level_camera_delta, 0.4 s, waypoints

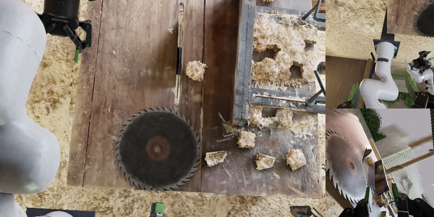R -15 1109 34, 14 0 99, 26 -96 -4, 42. L -254 852 368, -23 71 -67, 96 27 -4, 87. Camera 1215, 0 96 28, 100 0 0

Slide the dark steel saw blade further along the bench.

R503504499500500500545 L500500500500500500501
